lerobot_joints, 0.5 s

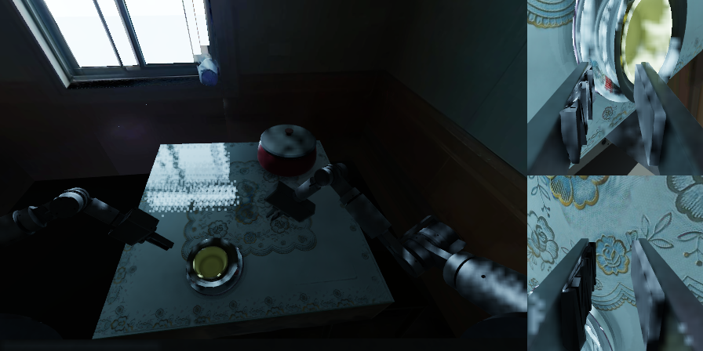R joints 142 -81 -120 -57 44 82 52, 589 -36 116, 12 51 -85, -24 -82 -52, 18. L joints 57 35 -42 -104 -88 63 -40, 447 324 147, -10 -69 -72, -10 -71 70, 21. Torso joints 108. Base. Camera 59 0 864, 71 -1 -70, 0 -100 0
{"right_j1.pos": 142.1, "right_j2.pos": -80.7, "right_j3.pos": -119.7, "right_j4.pos": -57.0, "right_j5.pos": 43.5, "right_j6.pos": 81.9, "right_j7.pos": 52.4, "right_grip.pos": 19, "left_j1.pos": 57.1, "left_j2.pos": 35.0, "left_j3.pos": -42.0, "left_j4.pos": -104.0, "left_j5.pos": -88.1, "left_j6.pos": 63.5, "left_j7.pos": -40.0, "left_grip.pos": 22, "t1.pos": 107.6, "forward.pos": 0.0, "left.pos": 0.0, "turn_left.pos": 0.0}

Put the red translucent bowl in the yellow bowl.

{"right_j1.pos": 144.3, "right_j2.pos": -71.0, "right_j3.pos": -110.2, "right_j4.pos": -45.8, "right_j5.pos": 46.5, "right_j6.pos": 76.8, "right_j7.pos": 38.9, "right_grip.pos": 18, "left_j1.pos": 57.1, "left_j2.pos": 35.0, "left_j3.pos": -42.0, "left_j4.pos": -104.0, "left_j5.pos": -88.1, "left_j6.pos": 63.5, "left_j7.pos": -40.0, "left_grip.pos": 21, "t1.pos": 107.6, "forward.pos": 0.0, "left.pos": 0.0, "turn_left.pos": -0.1}
